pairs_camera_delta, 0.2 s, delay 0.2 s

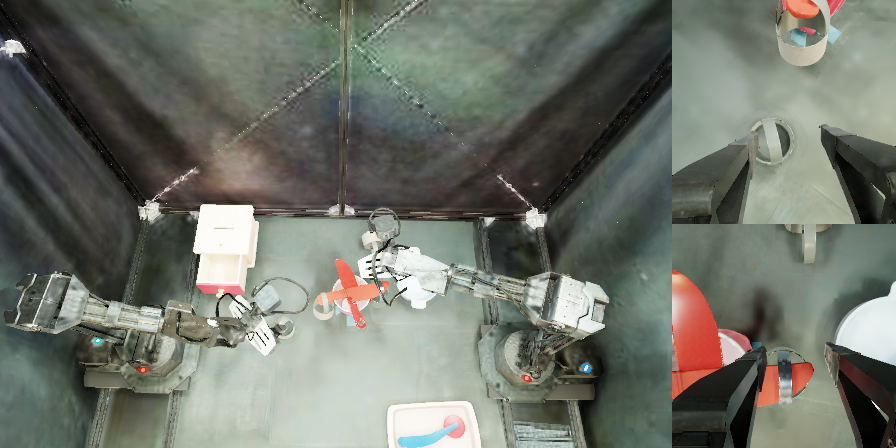R 117 109 1146, -11 12 99, 97 -20 13, 39. L -140 235 1099, 54 5 84, 62 65 -43, 41. Camera 1233, 0 -45 -89

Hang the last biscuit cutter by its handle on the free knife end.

R: position x=+8 y=-9 z=+50 rotation rx=+5.2 ry=+0.3 rz=+0.3 grip=+1 | L: position x=-18 y=+16 z=+1 rotation rx=-1.4 ry=-7.6 rz=-0.9 grip=-1
